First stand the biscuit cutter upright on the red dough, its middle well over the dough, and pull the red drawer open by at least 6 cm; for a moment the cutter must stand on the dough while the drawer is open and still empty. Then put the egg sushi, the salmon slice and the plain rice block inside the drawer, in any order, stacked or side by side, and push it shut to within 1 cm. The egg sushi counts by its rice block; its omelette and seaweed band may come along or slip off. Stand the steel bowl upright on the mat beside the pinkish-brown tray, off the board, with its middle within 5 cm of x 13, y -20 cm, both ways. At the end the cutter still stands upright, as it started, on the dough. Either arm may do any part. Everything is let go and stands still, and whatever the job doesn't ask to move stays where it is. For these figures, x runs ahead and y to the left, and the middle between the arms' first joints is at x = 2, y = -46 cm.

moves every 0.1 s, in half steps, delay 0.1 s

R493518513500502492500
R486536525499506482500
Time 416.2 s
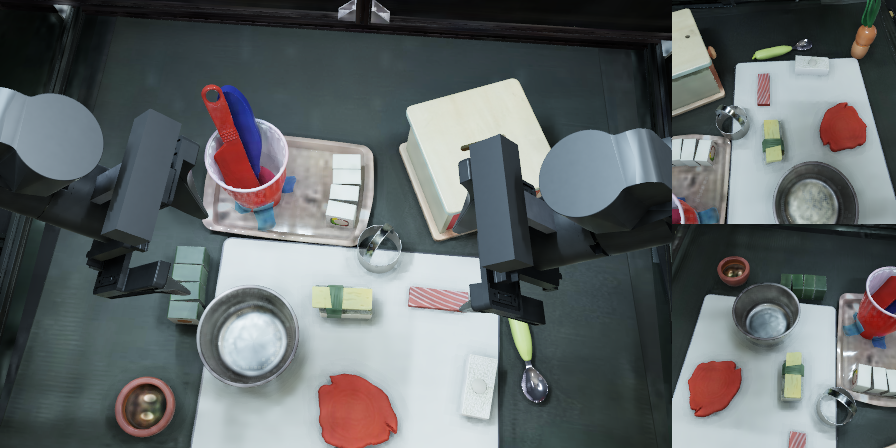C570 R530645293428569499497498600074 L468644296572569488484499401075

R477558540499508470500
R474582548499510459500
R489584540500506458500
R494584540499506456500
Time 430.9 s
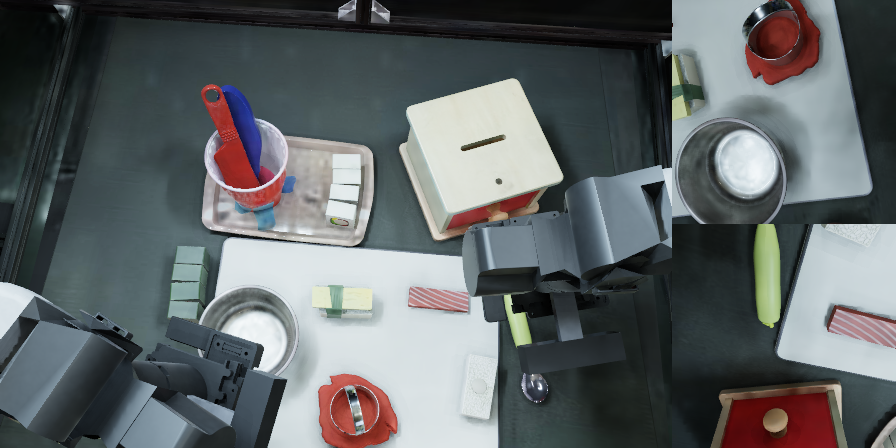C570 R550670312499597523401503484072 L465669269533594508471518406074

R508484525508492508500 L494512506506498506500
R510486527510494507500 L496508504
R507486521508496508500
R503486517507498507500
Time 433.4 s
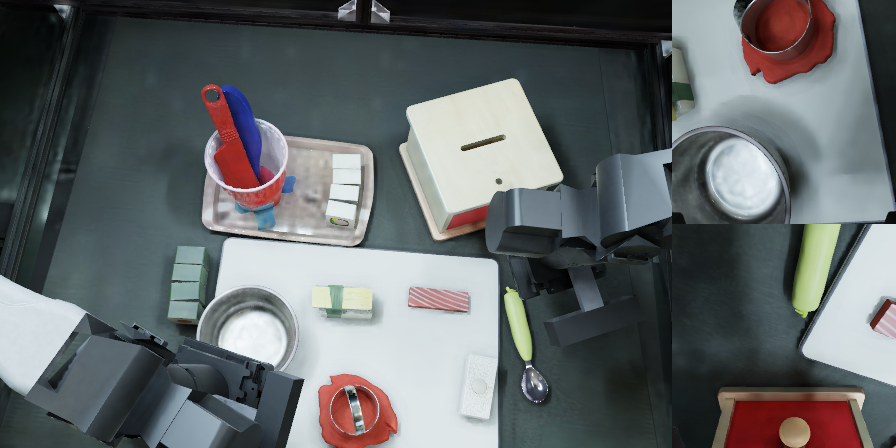C570 R554678319494597522405501470044 L468680271531595511473520406037

R486534500 L511540503
R487532499 L510536504
R490530499 L510532504
R492528497 L510530504
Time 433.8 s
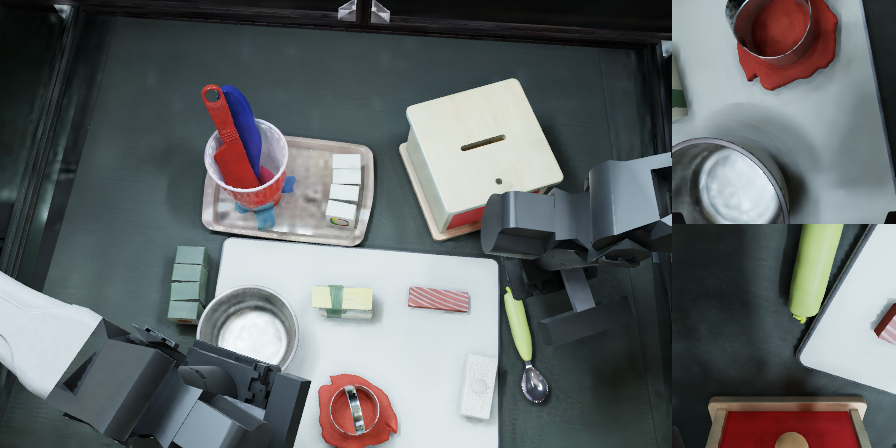C570 R553682320492597522405500469044 L469684271531594511472520406037

R493530496 L507532504
R494530497494500497500 L504532504
R496526496494500497500 L503528503
R496518496494500497500 L503524503
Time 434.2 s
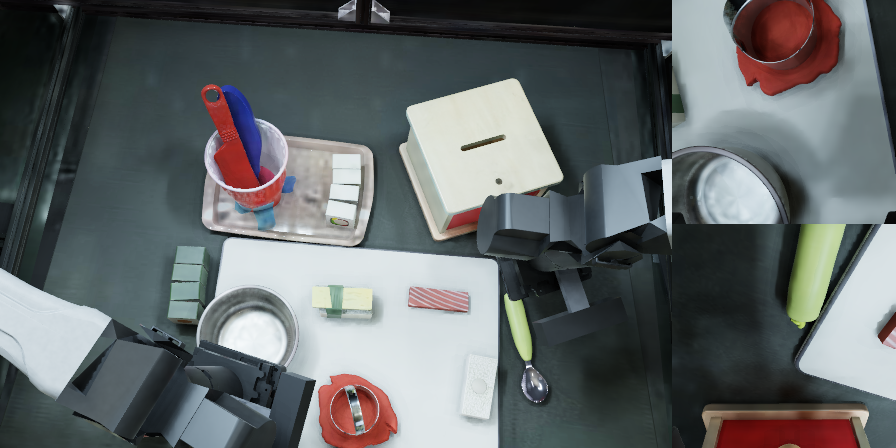C570 R553685321492597522405499469044 L470686271532594511473520406037

R496514493 L503520503
R496514493 L500518503
R499514493494500497500 L499518504
R499514493496500496500 L499518504
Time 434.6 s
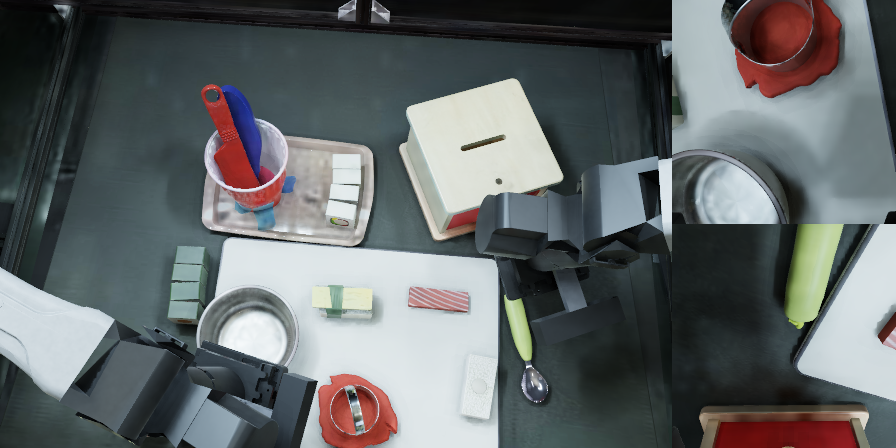C570 R552685321492597522405499469044 L471686271532594510472520406037

R500510494 L499516504
R500506497 L499512501
L499504499
hold
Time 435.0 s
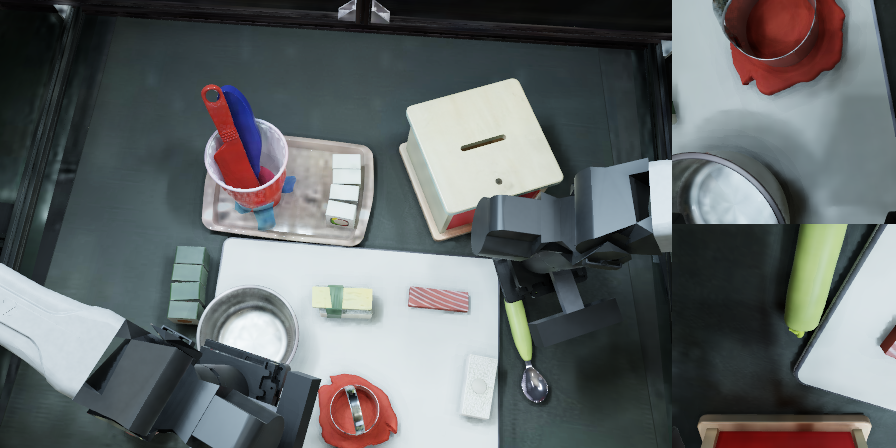C570 R552687320493598520405500469044 L470688272530595510472519406037

hold
hold
R499498499500500500460 L500498500501500499463
R499498499500500500460 L500498500501500499463
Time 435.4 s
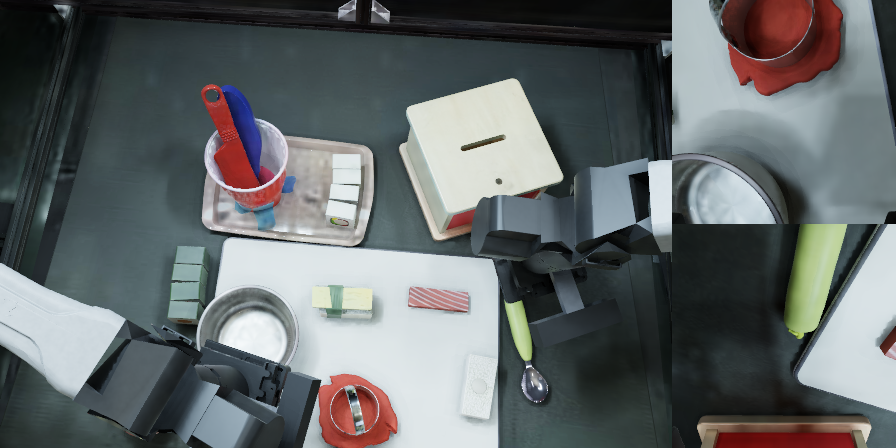C570 R552687320493598520405500469037 L470689272529595510471518406030

R499498499500500500470 L500500500501500499477
R499498501499500501479
R499498501499500501479
R497498500500498500479
R501498484
R506498469
R517498446
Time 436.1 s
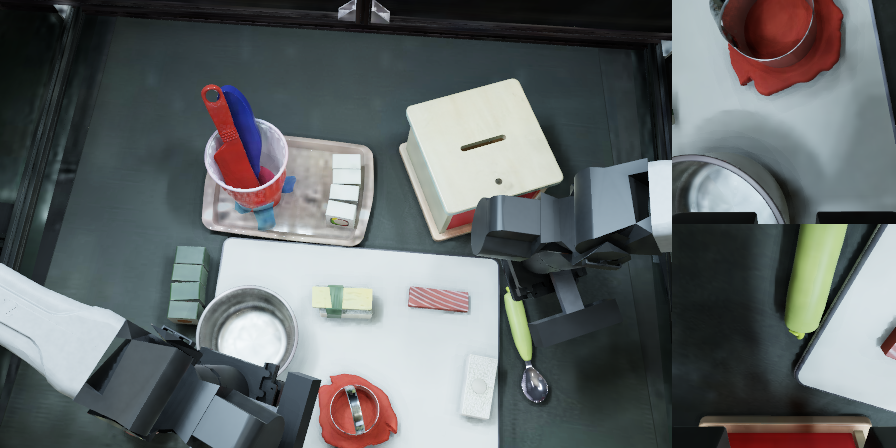C570 R552687319494598520405500469021 L470689272530595510471519406004

R524498428499500501490
R527498425
R526500432
R518498453
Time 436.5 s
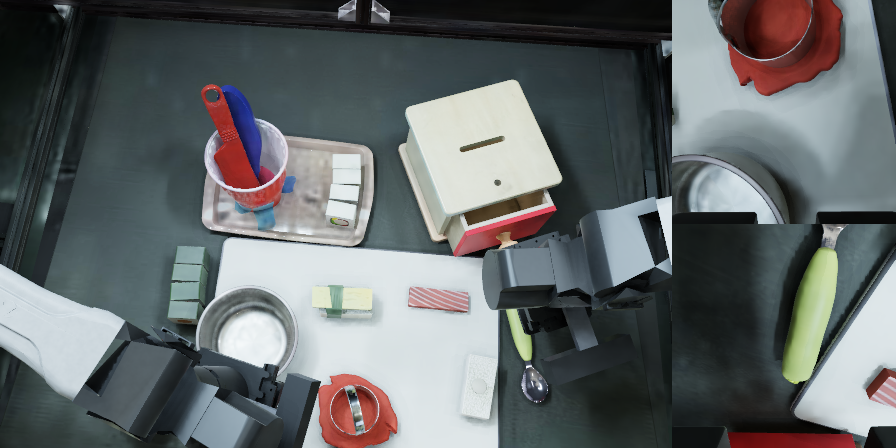C570 R555687309495598520405501469021 L470689272530595510471519406004

R517498463
R514500469
R514500472
R513498476
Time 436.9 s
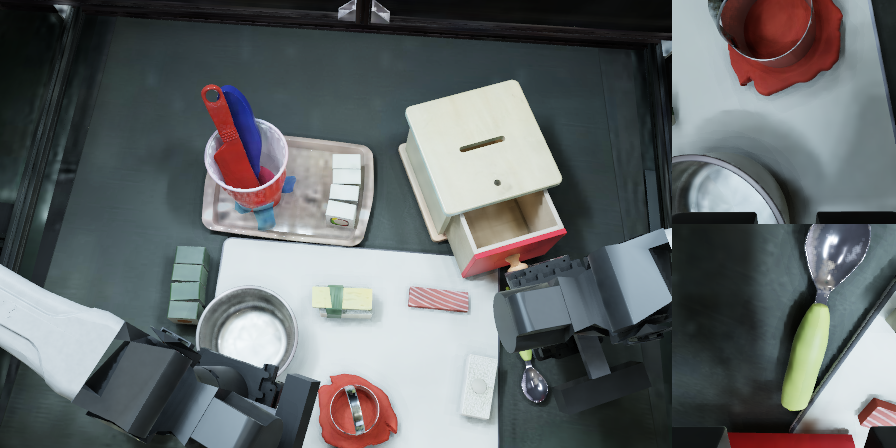C570 R557687303495598520405501469021 L470689272530595510471519406004

R511498480
R511498483
R510498487
R510500487
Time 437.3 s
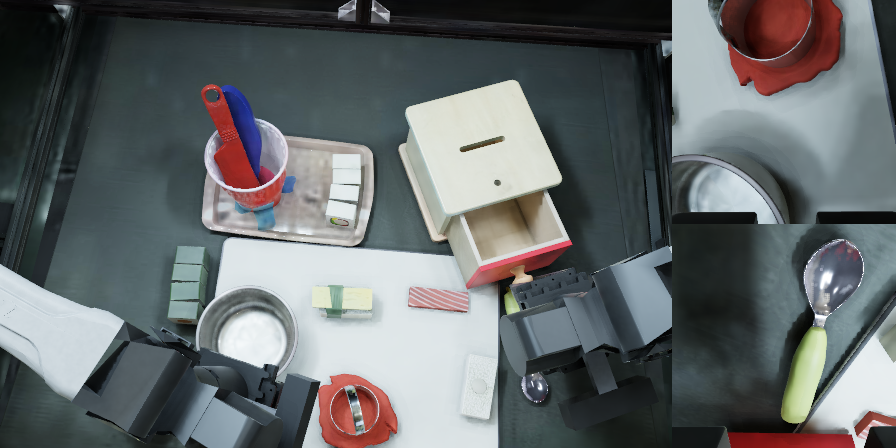C570 R558687299495598520405501469021 L470689272530595510471519406004

R510498487
R509498489
R507498493
R506498497
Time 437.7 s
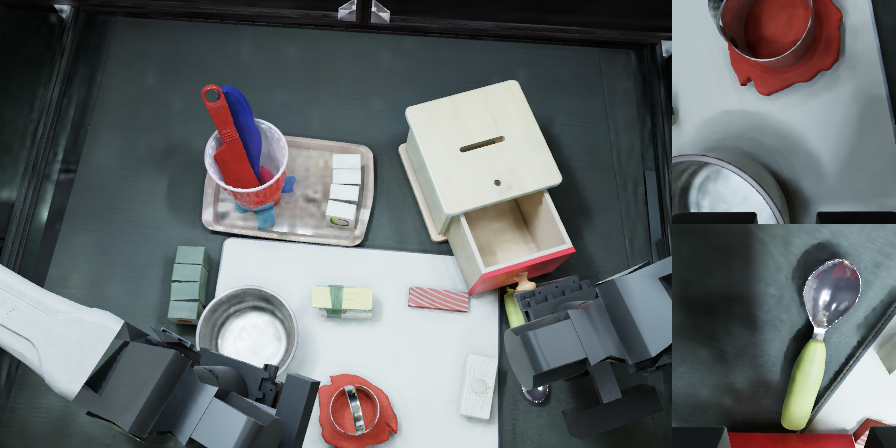C570 R559687297495598520405501469021 L470689272530595510471519406004

R506498500
R506498500
R506498500
R504500501
hold
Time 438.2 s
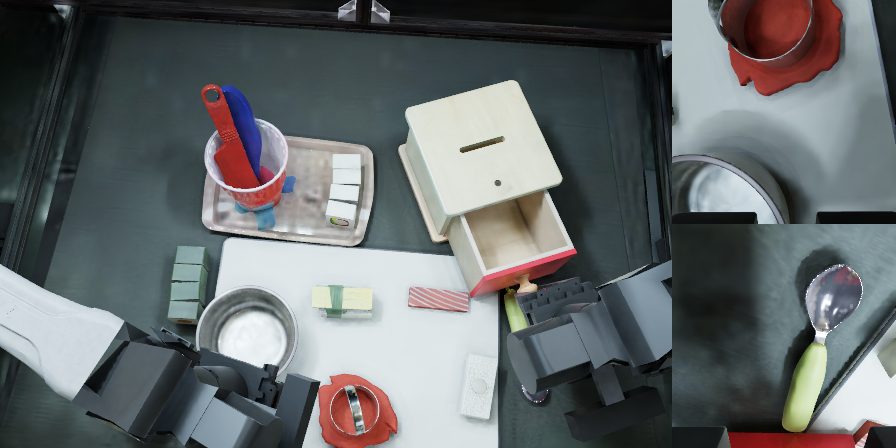C570 R559687297494598520405501468021 L470689272530595510471519406004

hold
hold
hold
hold
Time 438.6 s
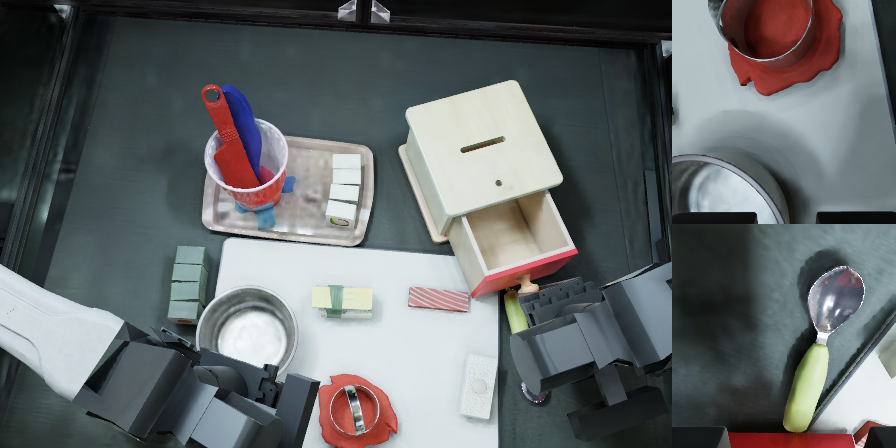C570 R559687297494598520405500468021 L470689272530595510471519406004

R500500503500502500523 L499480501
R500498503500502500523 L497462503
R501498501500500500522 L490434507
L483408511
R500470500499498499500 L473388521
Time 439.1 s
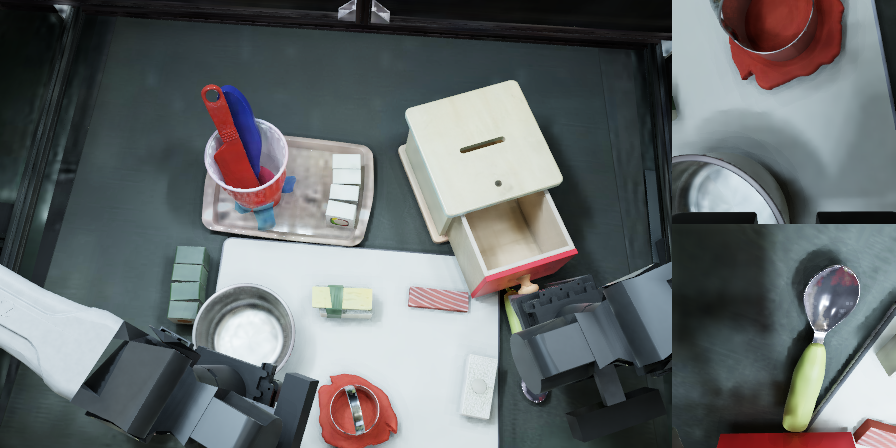C570 R559687297493598520405499470044 L469687272528595511471520406004

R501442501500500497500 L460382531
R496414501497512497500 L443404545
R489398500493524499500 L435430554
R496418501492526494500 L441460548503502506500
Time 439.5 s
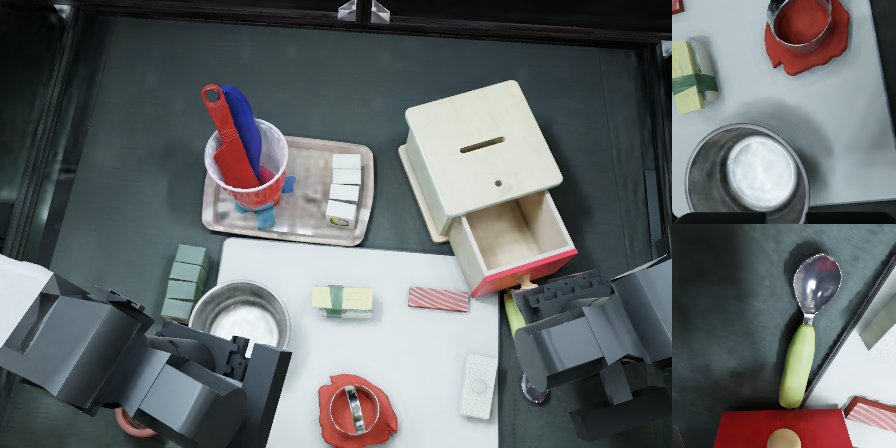C570 R558678297491598519404497472044 L465672276533594509473519406000

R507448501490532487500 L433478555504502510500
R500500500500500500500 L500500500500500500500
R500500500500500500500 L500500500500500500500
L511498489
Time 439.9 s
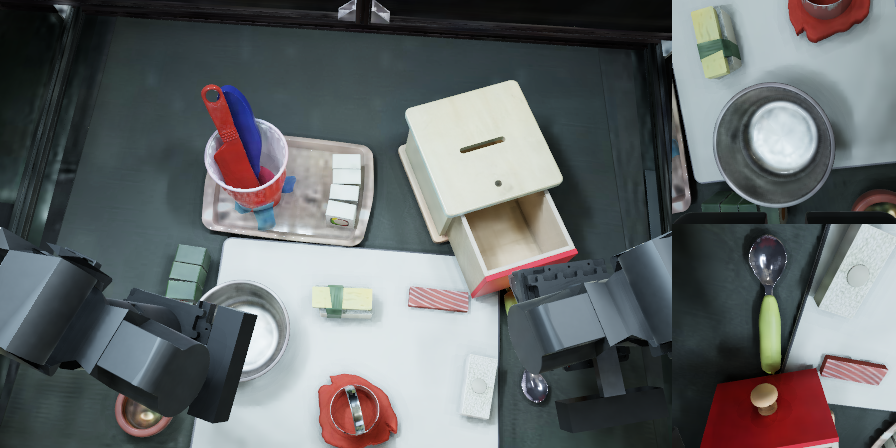C570 R555670297491598517402494484044 L458669282531594511473520406000

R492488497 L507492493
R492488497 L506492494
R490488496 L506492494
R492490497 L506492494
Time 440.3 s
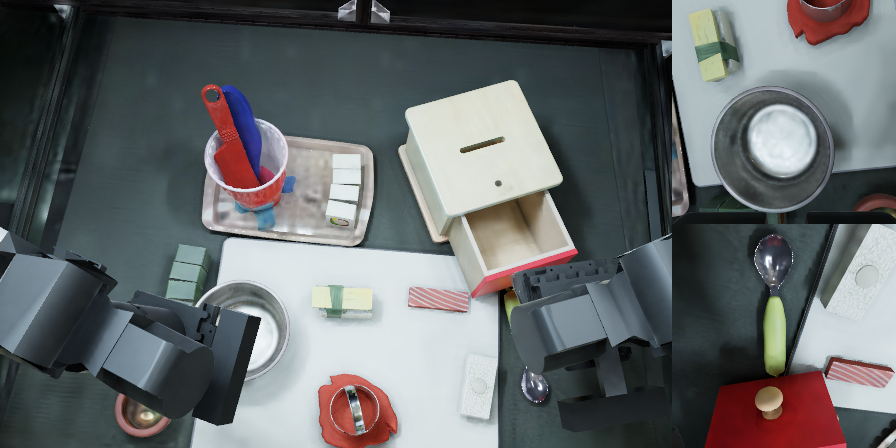C570 R556670298490598518402493484044 L459670282531594511473520406000

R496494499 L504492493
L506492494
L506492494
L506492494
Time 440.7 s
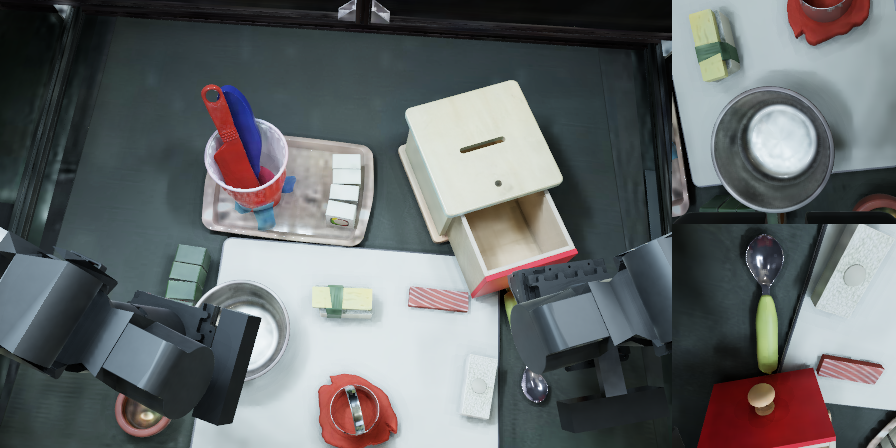C570 R555669297489598517402492483044 L459670282531594511473520406000

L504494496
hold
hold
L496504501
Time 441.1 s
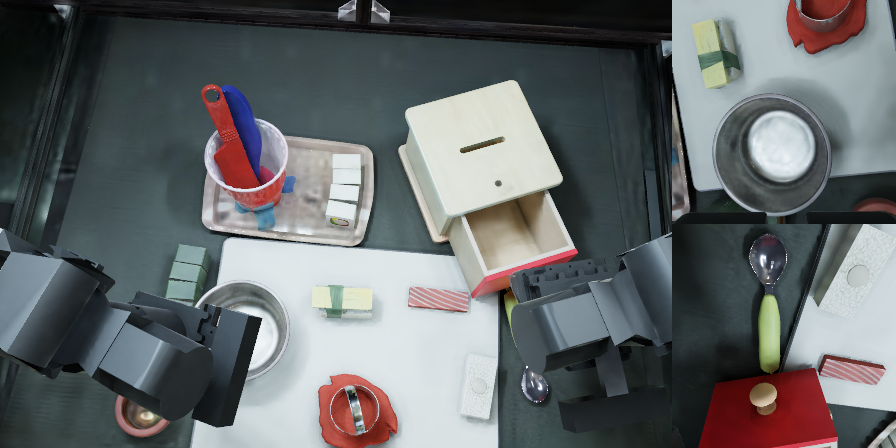C570 R555669297489598517402492482044 L460669281533594510473519406000

L496504501
L496502501
hold
R496500499497510500500 L504514490500500503537
R493500499493520499500 L513524479500502503537
R487500499489534497500 L526540460500502503530
R486504497484546496500 L535546448499502501508
R489506497482554496500 L543544449
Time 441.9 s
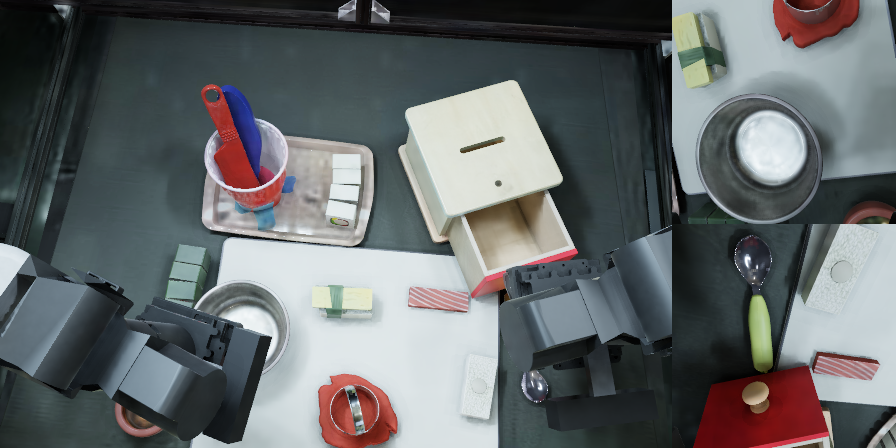C570 R553668297491598516401492490044 L461674278529595511471520406038

R492506494480558497500 L542538460496500493500
R493506493479560499500 L537530475494498492500
R493506490479560499500 L533526484494498492500
R493506490477560500500 L530526490494498492500
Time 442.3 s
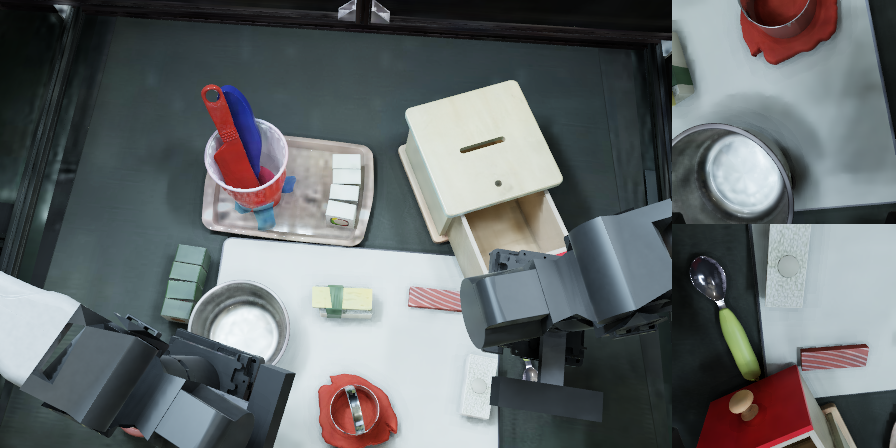C570 R549668298494599511402492517044 L464681273528595511470520407037

R492506489479560501500 L525528494496500493500
R490506490479562501500 L518530499
R489506489480562503500 L513532504
R486508489479562504500 L510532507
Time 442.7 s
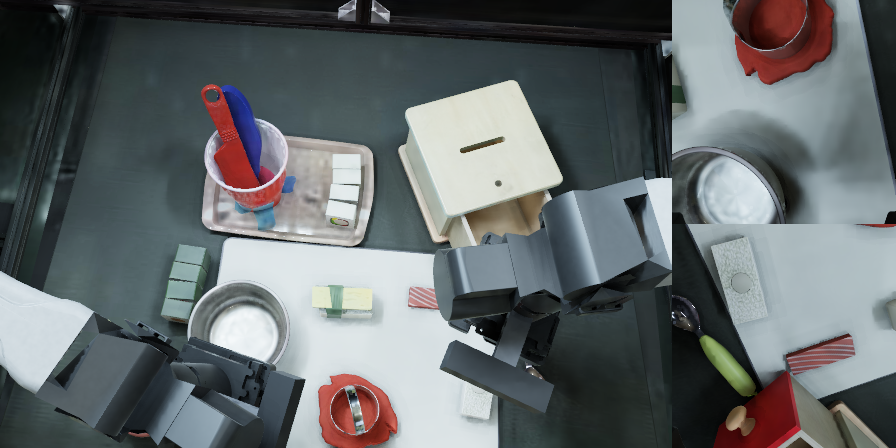C570 R546667298494600504411493544044 L468683271531595510471519406037

R486508489479560504500 L510530507
R480508489479560507500 L507522507
R476508487482562510500 L504518507
R472508486482562513500 L503514508
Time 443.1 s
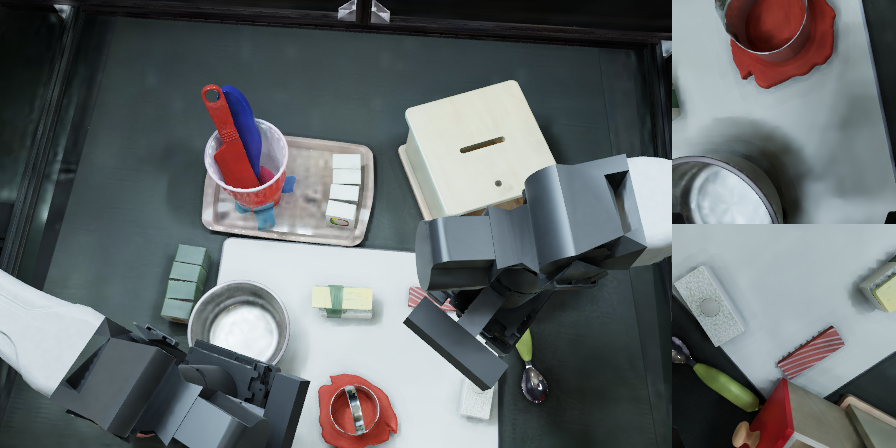C570 R545667298492600499427495568044 L469686271531595509471519406037

R470508487482562513500 L501514510
R466508489483562514500 L500512508
R465508490484562516500 L499514510
R465508490486562517500 L499510507
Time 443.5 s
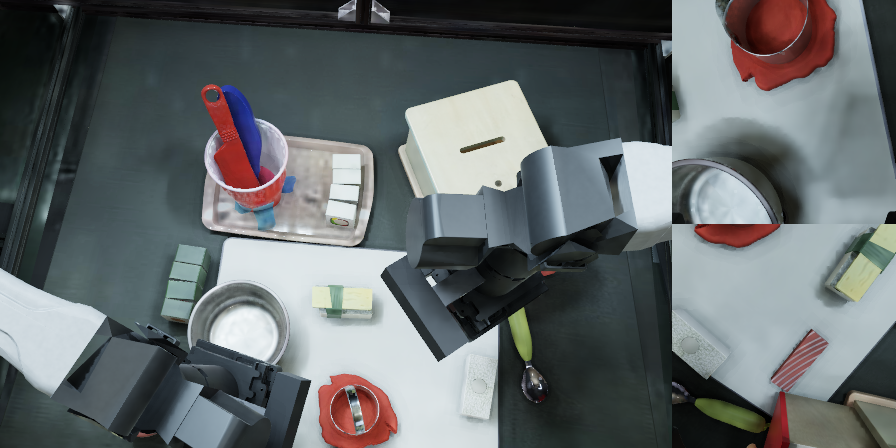C570 R542668298486599496449496586044 L469686271531594509471519406037

R465510490484562518500 L500506503
R466512491486560517500
R469514494489560517500
R476518493490554516500
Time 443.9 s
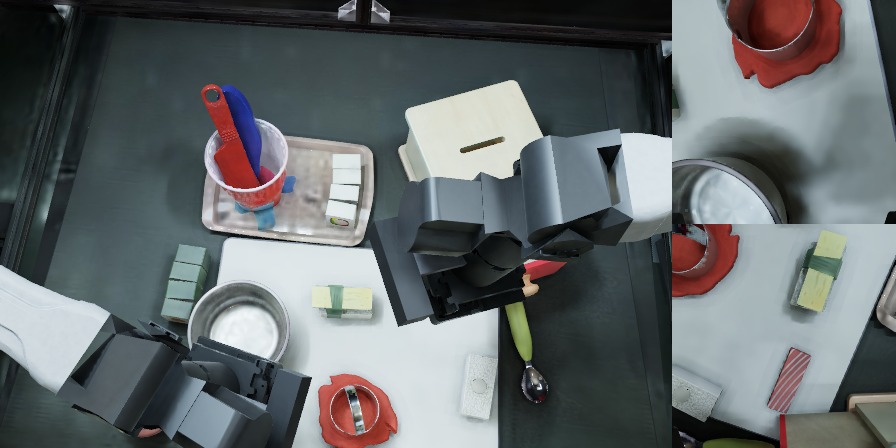C570 R538668297477597497474497597044 L469687272531595509471519406037

R479518496491550514500
R484516499493544513500
R484510501496538513500
R486512503497530511500
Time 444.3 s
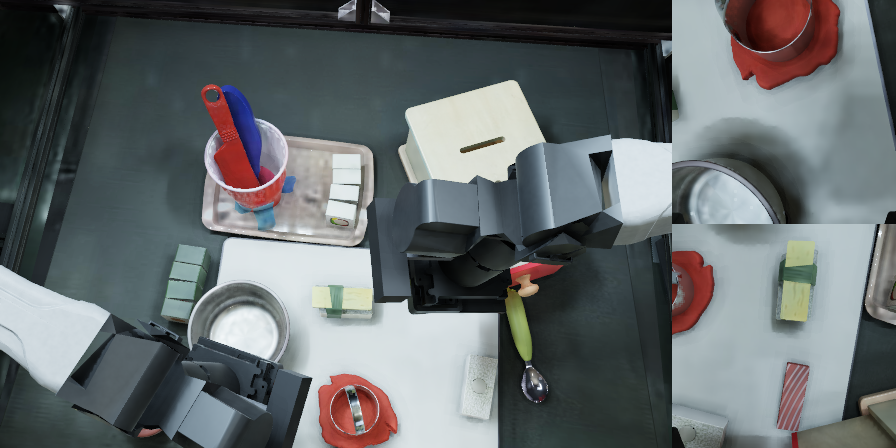C570 R535671296473596499495500600044 L469687272531595509471519406037

R489514503499524510500
R492512503499518510500
R494508503500514508500
R497502503499510507500
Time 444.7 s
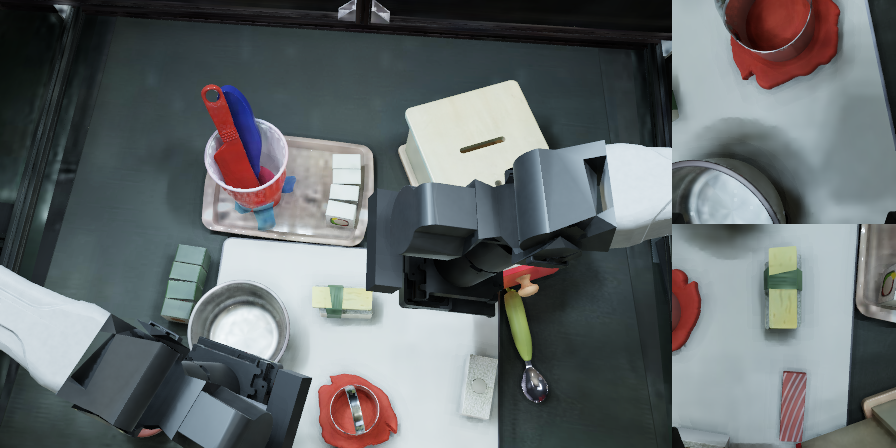C570 R534673296471596501504500600044 L469687272531595509471519406037

R497498503499508507500
R500498503500506506500
R501500501500506506500
R501500501500506503500
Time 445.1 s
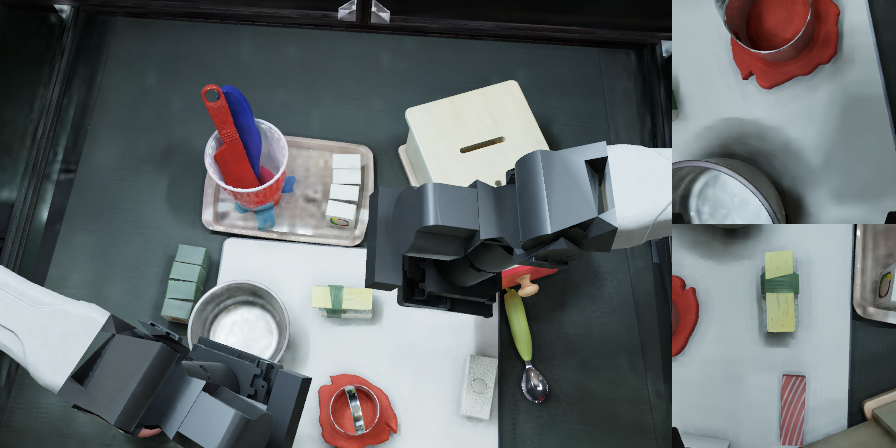C570 R533673296469595501506501600044 L469687272531595509471519406037

hold
hold
hold
hold
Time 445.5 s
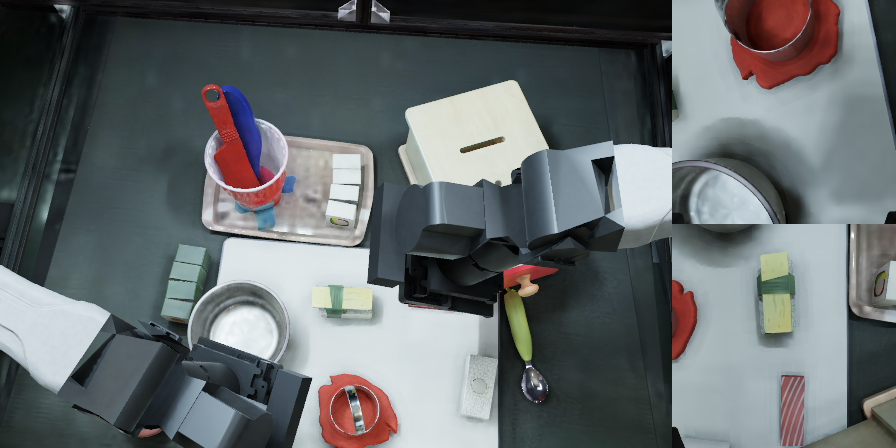C570 R533673296468595502509501600044 L469687272531595509471519406037

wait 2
R496530504 L497502503
R493556507 L496504504501498501500
R487578510 L494504506
R482582510 L499502504
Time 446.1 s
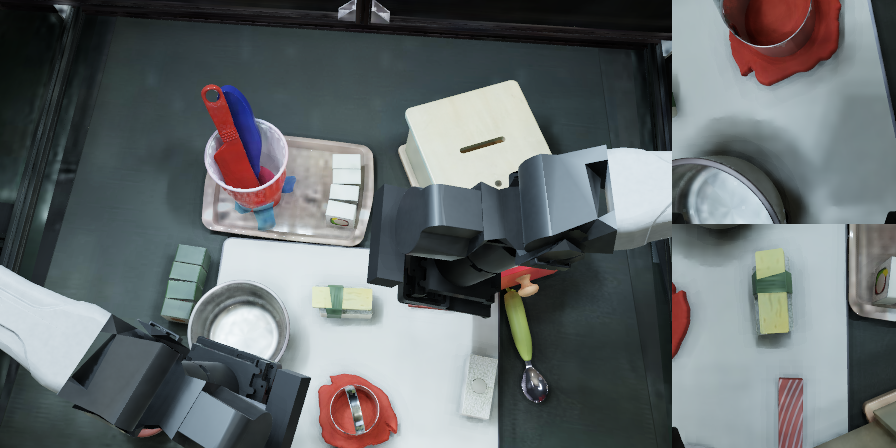C570 R534677297468595502510501600044 L468688272530595509471519406037

R476570507 L499502504
R473560504 L499500504501498501500
R473548501500496500500 L501500504
R476542501 L501498504
